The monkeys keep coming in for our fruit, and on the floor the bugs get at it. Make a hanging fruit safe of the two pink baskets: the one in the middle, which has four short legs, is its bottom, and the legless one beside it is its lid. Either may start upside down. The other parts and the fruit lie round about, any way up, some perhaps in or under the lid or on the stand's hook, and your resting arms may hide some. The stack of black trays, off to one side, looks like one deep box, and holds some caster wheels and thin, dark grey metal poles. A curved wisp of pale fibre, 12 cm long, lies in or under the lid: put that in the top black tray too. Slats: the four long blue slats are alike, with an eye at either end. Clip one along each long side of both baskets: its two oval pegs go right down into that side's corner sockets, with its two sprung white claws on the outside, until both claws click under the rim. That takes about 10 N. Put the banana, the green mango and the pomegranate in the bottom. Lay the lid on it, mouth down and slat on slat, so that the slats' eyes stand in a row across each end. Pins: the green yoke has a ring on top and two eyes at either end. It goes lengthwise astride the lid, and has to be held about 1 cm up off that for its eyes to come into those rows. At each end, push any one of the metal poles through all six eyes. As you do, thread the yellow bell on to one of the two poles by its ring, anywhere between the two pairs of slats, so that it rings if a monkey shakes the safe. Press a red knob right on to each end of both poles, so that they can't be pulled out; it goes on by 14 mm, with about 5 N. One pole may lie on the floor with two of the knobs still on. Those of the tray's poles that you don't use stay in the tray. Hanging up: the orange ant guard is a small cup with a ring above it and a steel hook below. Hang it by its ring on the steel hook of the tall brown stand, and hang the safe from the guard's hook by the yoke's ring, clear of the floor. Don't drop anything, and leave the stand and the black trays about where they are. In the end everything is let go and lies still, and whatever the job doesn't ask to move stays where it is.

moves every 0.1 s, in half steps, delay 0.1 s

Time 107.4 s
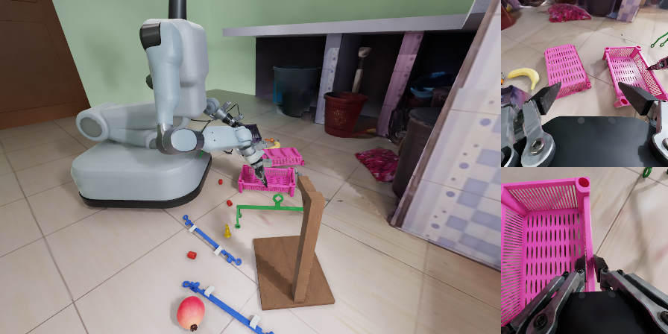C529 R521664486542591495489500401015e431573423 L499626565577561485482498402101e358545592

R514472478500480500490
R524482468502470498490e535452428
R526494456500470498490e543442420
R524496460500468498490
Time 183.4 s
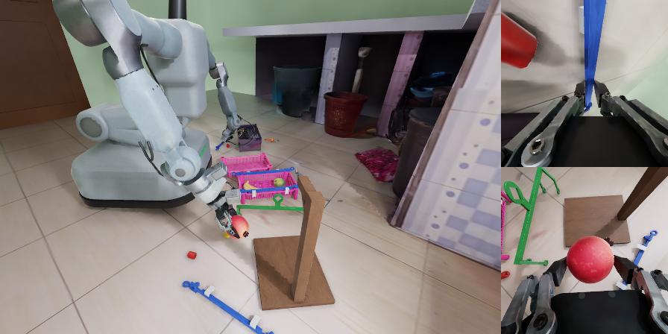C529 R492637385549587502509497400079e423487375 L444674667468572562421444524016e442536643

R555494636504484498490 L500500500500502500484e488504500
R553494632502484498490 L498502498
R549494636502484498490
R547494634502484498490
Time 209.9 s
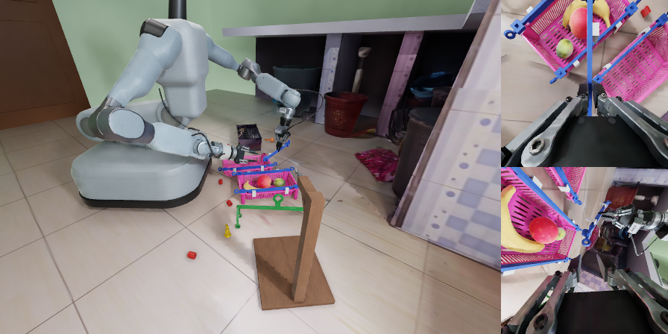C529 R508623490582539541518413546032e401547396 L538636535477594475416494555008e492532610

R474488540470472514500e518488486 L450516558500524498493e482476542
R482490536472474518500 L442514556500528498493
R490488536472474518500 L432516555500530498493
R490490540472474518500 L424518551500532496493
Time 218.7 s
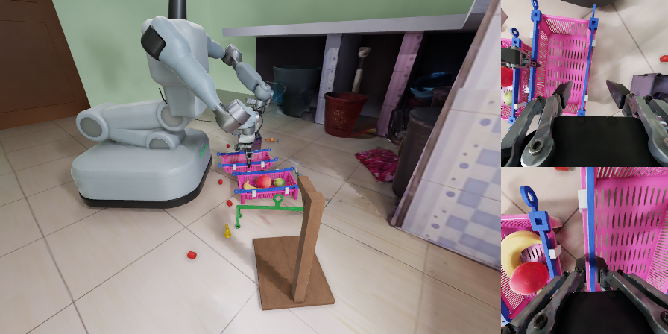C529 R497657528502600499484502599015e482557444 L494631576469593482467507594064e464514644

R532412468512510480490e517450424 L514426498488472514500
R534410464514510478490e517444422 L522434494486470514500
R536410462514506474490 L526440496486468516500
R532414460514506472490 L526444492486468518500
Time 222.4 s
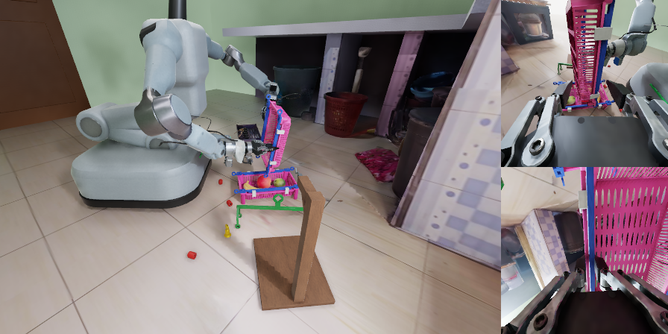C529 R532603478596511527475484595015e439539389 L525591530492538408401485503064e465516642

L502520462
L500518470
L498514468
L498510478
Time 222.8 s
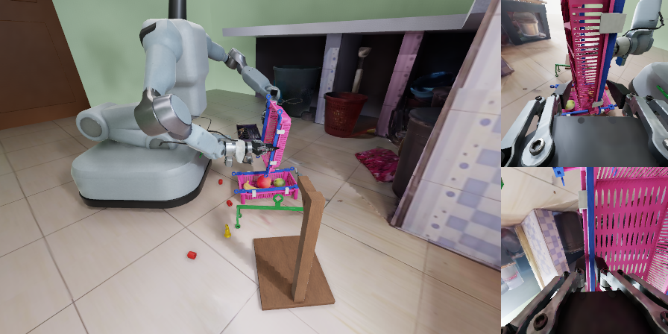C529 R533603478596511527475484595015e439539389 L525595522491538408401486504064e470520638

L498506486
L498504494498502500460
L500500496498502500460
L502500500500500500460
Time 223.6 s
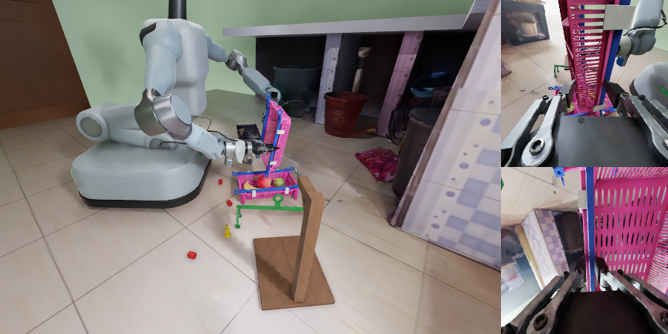C529 R533603478596511527475484595015e439539389 L525596519490538408401486505053e471522637

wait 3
R500498500500500500519
R500498500500500500519
R500500500500500500515
R496504500 L502496500
R496504500 L502496500
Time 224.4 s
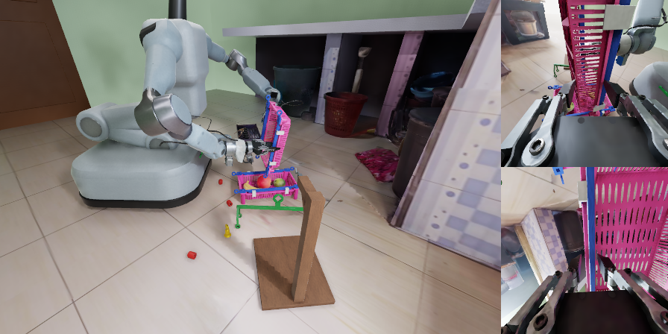C529 R533602478596510527475483595032e439539389 L525597519490538408401486505053e471522637

R496506498 L502496500
R496506498 L502496500
R466502490
R438500483
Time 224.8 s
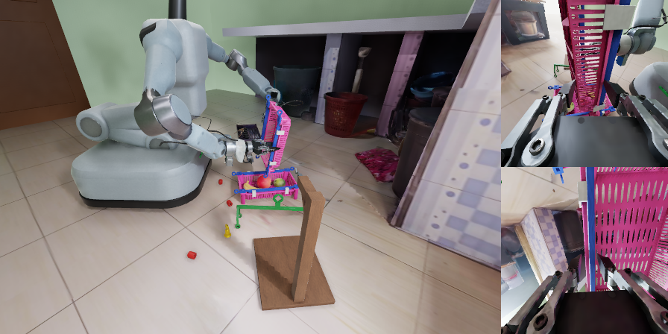C529 R533602478596510527475483595032e439539389 L525597519490538408401486505053e471522637

R440512470496500512500 L498500498500500490490
R460518462492502516500 L498502498500502480490
R472514458490500516500 L492504498500504468490
R470522458490498520500 L490506496502504460490
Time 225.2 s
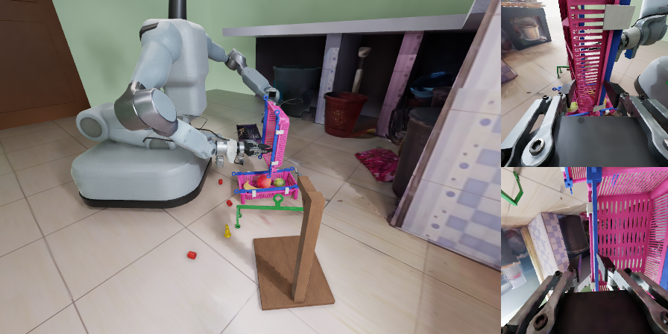C529 R523602471595517527476485596032e430533384 L525597520494539408400497505053e470521638

R472526454490498522500e472448476 L486510494502504456490
R476524452490500522500e470448478 L484510492500506456490
R474530444488500522500 L480518492502506456490
R476532444486498524500 L484522492504506454490
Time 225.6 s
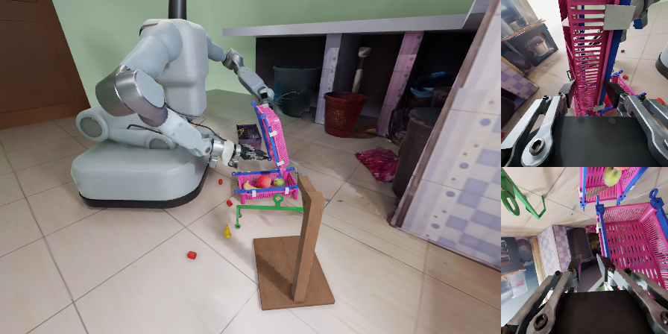C529 R518607461591532525477488597032e426522379 L524599519505541409405531509053e465521641

R476536442486498524500 L482524490502506454490e472522506
R478534444488498522500 L484526490502506456490e472528504
R476538440486498524500 L486534490504504456490
R477538438486496524500 L488536488504504454490
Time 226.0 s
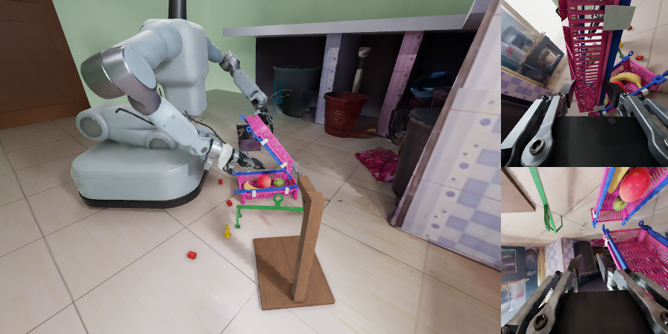C529 R514615449584550523478493597032e424511376 L522605518515540410422561514053e460524642

R477538438486496524500 L486542486506506454490
R477540434486496524500 L486546486506506456490
R477540434486496524500 L488552488506504456490
R479540432486496522500 L488558490508504454490
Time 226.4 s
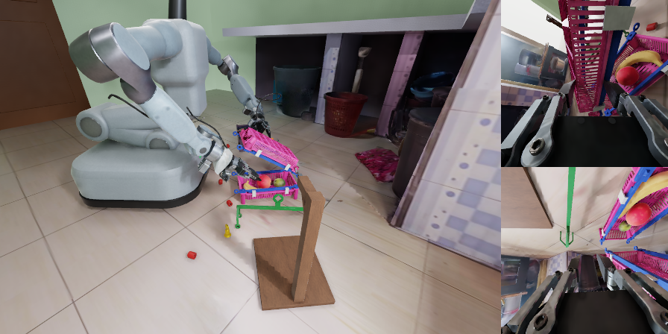C529 R509622437573565520475497597032e423502375 L521613516525537411450584520053e458530640

R488524458490498512500 L486560490508504454490
R494510480496500504500 L488562490508504456490
R494504496 L490564494508504462490e490552474
R496504496 L492564494508504466490e488552472
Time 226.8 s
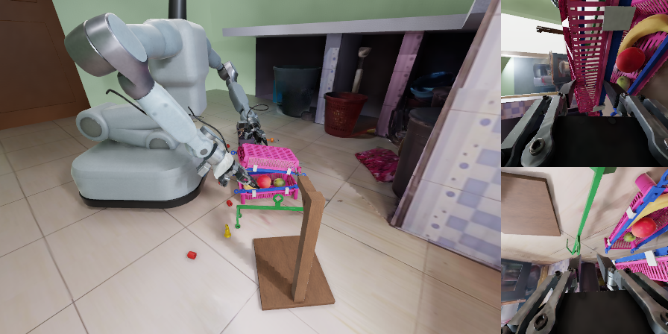C529 R508626431568571518474500597032e423499375 L519624513534532411482595527053e458538636

R496504494 L496560498504500478490
R496504496 L498556500502500490490
R494506496 L500542504
R494506494 L500528504
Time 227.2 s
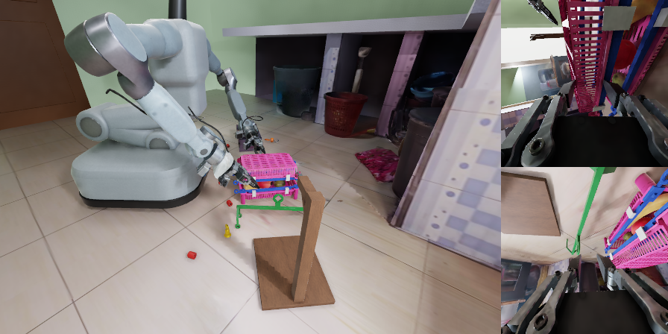C529 R508625431568571518474500597032e423499375 L519634513537529412495596529053e457546631

R494506494 L498512500
R494504496 L494504498
R494504496 L494502498
R494504496 L496500498
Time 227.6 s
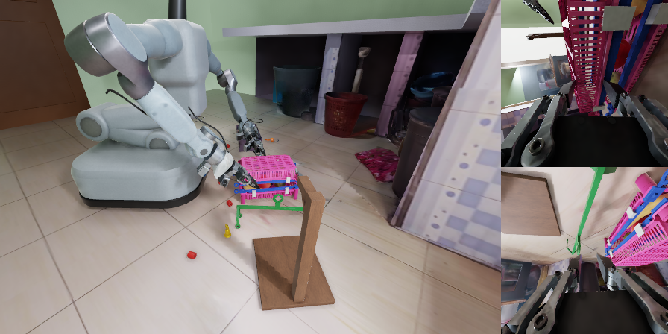C529 R508626431568571518474500597032e423499375 L519638513537529412496595530053e457547630

R494504496 L496500498
R494506496 L496500498
R494506498 L496500498
R496504498 L496500498
R496504498 L496500498
R496504498
R496504498
R494504498
R496504498
R498502498
R496502498
R496502498
R498502498
R498502500
R496502500
R496502498
R498502498
hold
L500508498498498500490
R498502500 L500514496496498500490
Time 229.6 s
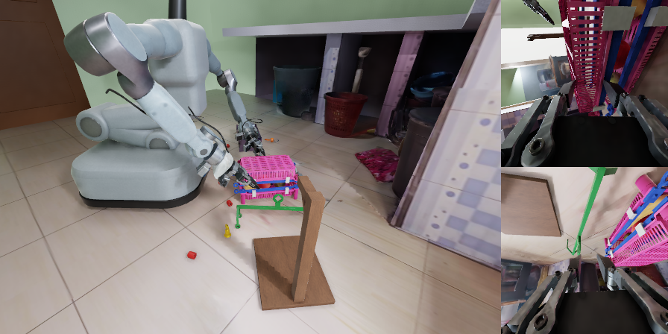C529 R507626431568571518474500597032e423499375 L518638513537529412496595530053e457547630

R498502500 L500524500
R498502498 L504526506
L502518506
L500516504
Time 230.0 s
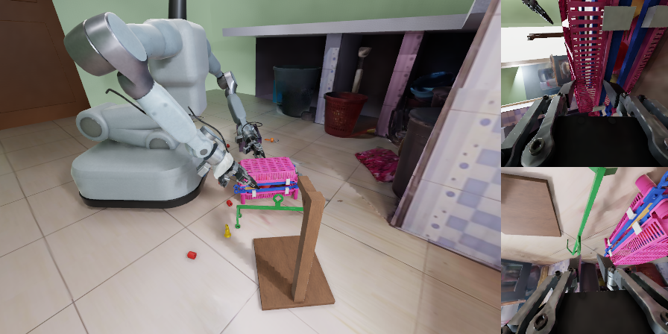C529 R507626431568571518474500597032e423499375 L518641512538527411496596527053e457550627

L500520506
L500518506
L498518508
L496520508504498500490
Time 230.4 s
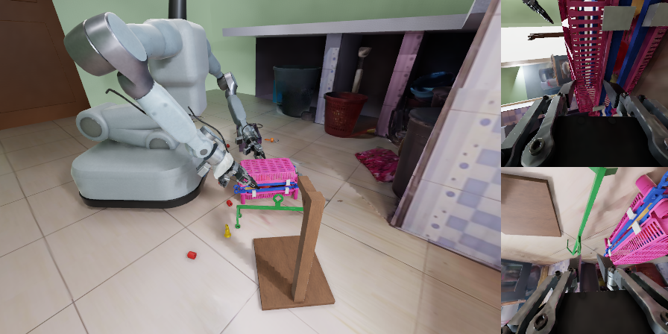C529 R507626430568571518474500597032e423499375 L519641511538526411496596526053e457552626

L494522508
L494526510
L494528510
L496530510
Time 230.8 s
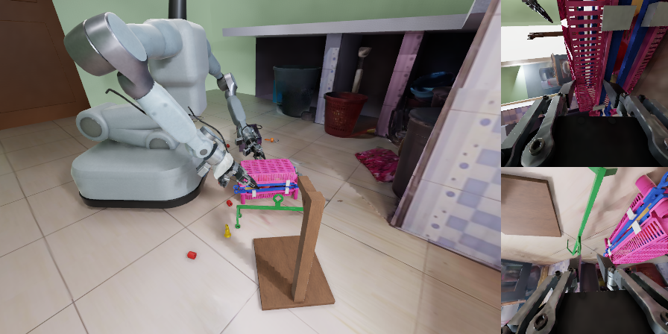C529 R507626430568571518474500597032e423499375 L519642511539525411496597526053e457552625

L494526510506498502490
L492522512506498502490
L492520512
L494520512
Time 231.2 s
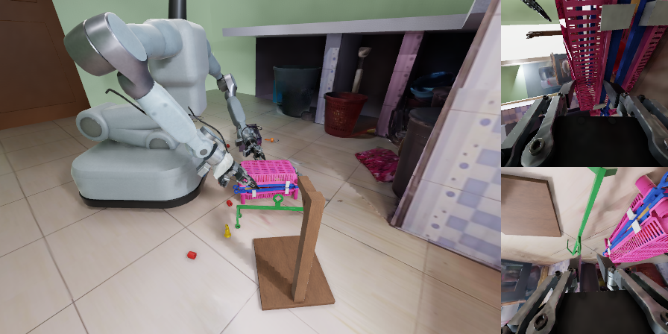C529 R507626430568571518474500597032e423499375 L519644511540525412496597526053e457553624

L494520512
L494520512
L494520512
L494520512
L494518510
L494518510
L494518510
L494518510
L494518510
L494510510
L494504510
L494496510
L498490508
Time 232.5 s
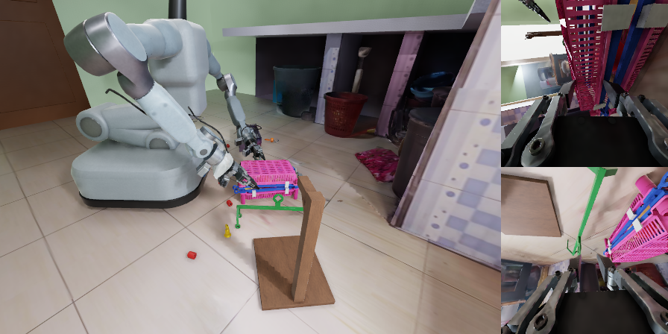C529 R507626430568571518474500597032e423499375 L518644511540526412496596527053e457553625

L500490502
L502492500
L504494500
L506494500
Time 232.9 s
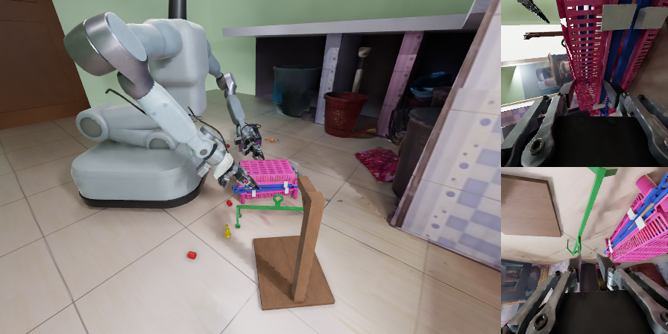C529 R507626430568571518474500597032e423499375 L518643513540528413495596529053e456551627

L506494498
L506494498
L506494500
L506494500
L506494500
L506494498
L506494498
L504494500
L502494500
L502496498
L504496498
L504496498
L504496498
L504496498
L504496498
L502496498
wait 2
L500498500
L502500502500498498490
L502500504500496496490
L498502504500496496490
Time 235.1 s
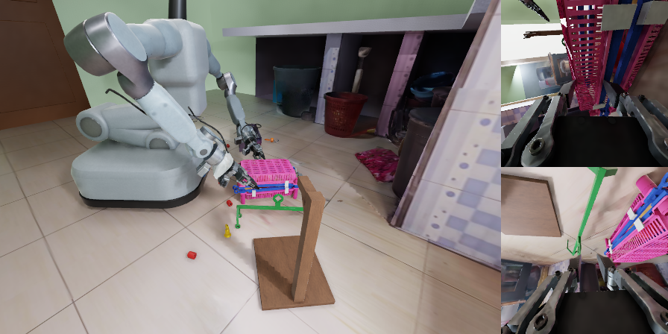C529 R507626430568571518474500597032e423499375 L518643513541528413496596529053e456551627

L496502502
L496502500498496498490
hold
L494506500500496500490
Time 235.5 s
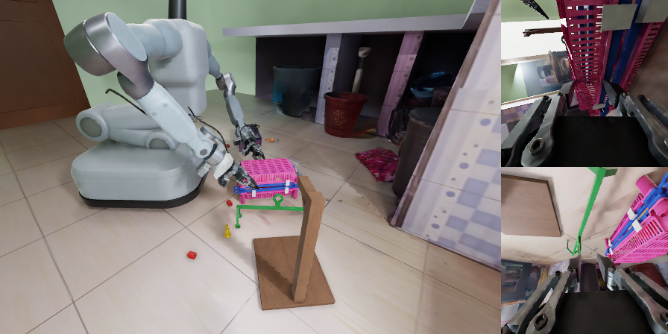C529 R507626430568571518474500597032e423499375 L518643513544527414497596528053e455552627

L498506502
L496508500
L498508498
L500508500
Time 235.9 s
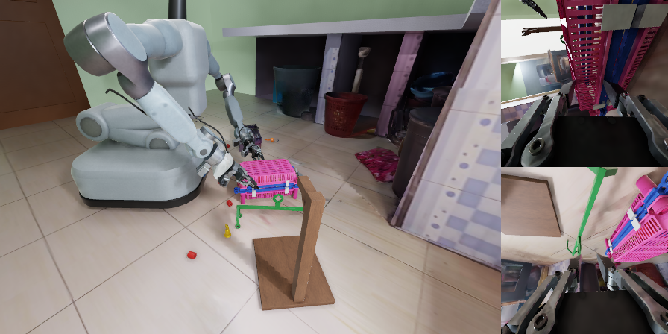C529 R507626430568571518474500597032e423499375 L518644513545527415497596528053e454553626

L500510502
L500510502
L498508502
L498504502
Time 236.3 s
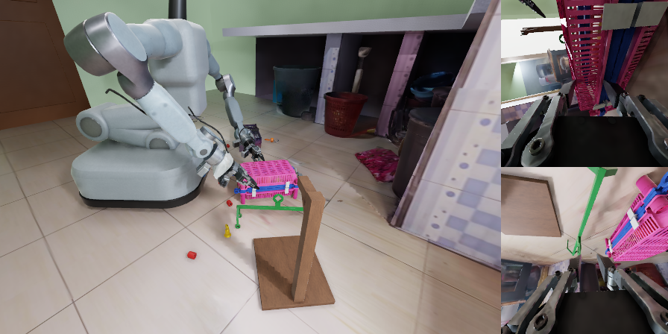C529 R507626430568571518474500597032e423499375 L518646513545527415497596528053e455554625

hold
hold
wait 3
L498500500500500500514
L498498500500500500510
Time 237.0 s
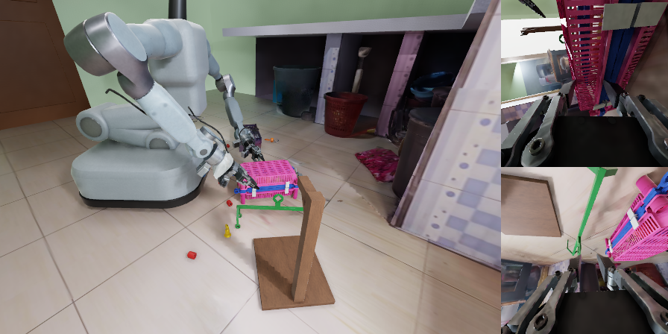C529 R507626430568571518474500597032e423499375 L518646513545526415497596528053e454554625

L496496508500498500508
L494492516
L486490532
L480484542496498500500
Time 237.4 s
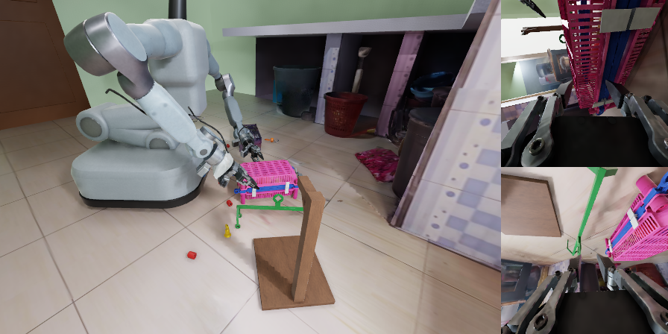C529 R507626430568571518474500597032e423500375 L517645516546526415497596528062e453553627

R510512500500510500494 L486486554484488504460
R522524498500520500494 L496486560472478506460
R528528504500522500500 L505494566466470506467
R532526500500522498500 L509498568464466508485
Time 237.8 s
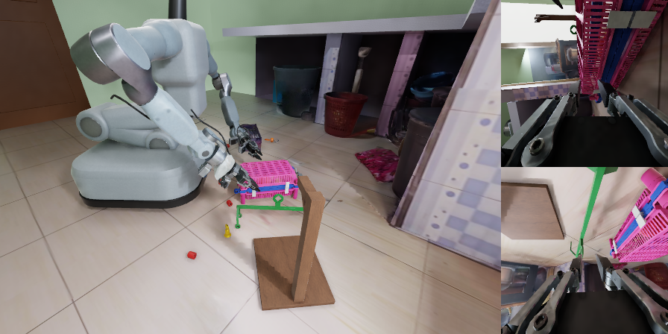C529 R509630430569572511483500599027e424505375 L516641527555514417492599512027e448553629

R532524500500522498500 L507500566464468508495
R532524498500522498500 L509498570464468506500
R534526500500518498500 L511498572464466506500
R536528498500516500500 L511496570464466506500
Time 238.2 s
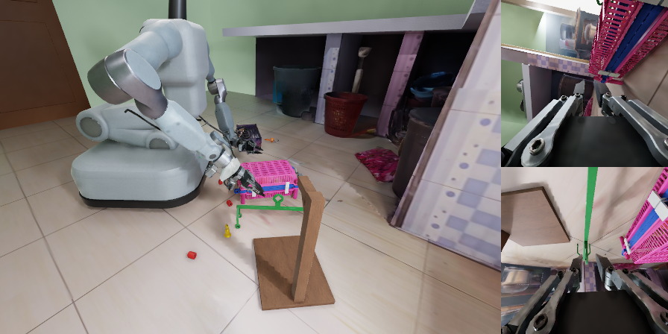C529 R515635430570572500499501600026e427516378 L518638540573495432488597480018e440560624

R540532496500512500500 L511494570464466506500e450532468
R544532496 L511494570464464506500e446530468
R540534492 L511492576464462506500
R540532492 L511490574464464504500
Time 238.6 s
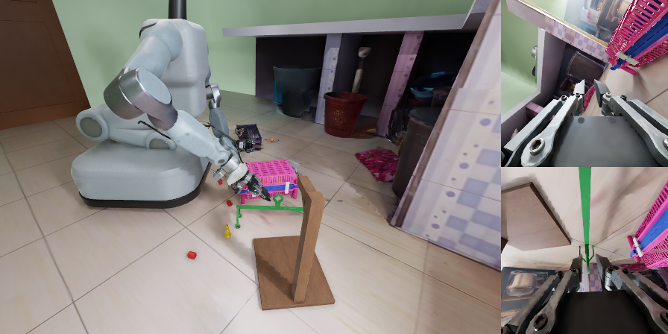C529 R522642430569572496505500600026e430525381 L520636555588483456492587451018e431566618

R534526494 L513488574464464504500
R528520496 L511488572464462504500e446516474
R524520496 L511484572464462504500e440514472
R524518498 L511484576464460504500
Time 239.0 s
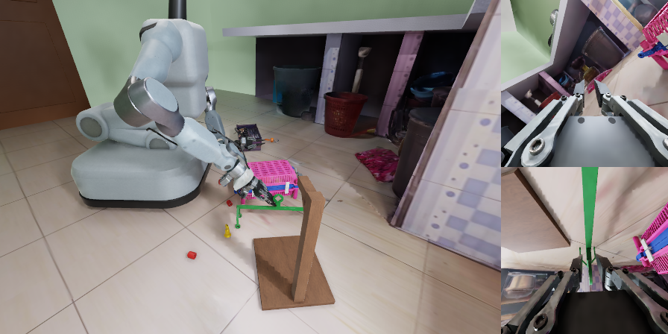C529 R527648429569572496505501600026e432531383 L523634571597479487506571430018e423569613

R520512498 L511484576464462502500
R516506498e498514506 L511482568464462500500
R508502500e494510504 L507486566464462502500e448512466
L505488564462462500500e440512458
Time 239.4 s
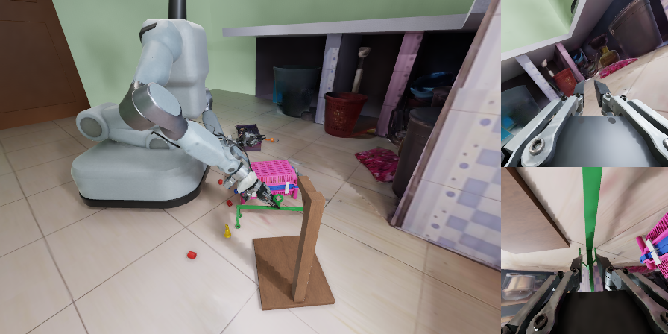C529 R530650428569572496505501600026e433533384 L525631587596482520526552418018e416571609

R500500502500500498474 L495494572462458500500
R502500502500500498474 L497494566464462500500
R502500502500500500485 L496496556464464500500
R502500500500500500492 L492500554464462500500e462512452
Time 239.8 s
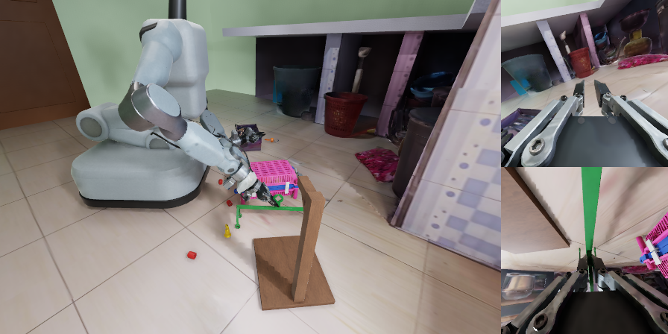C529 R530650428570571496505501600009e433534385 L524631602586493550550530419018e407573602

R502500500500500500492 L490502550462462500500e460514440
R502500500500500500492 L480508558462460500500
L482506556464462498500
L484508550464462498500
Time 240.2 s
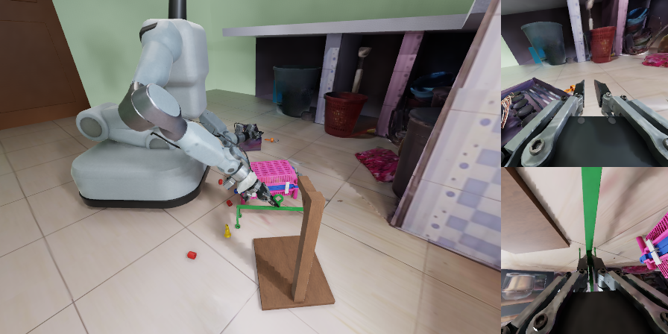C529 R530650428570571496505501600009e433534385 L520634613568511572571510431018e402575594

L482508548464462498500e498510464
L484508548464462496500e502510466
L480510548464460498500
L480512550466460498500
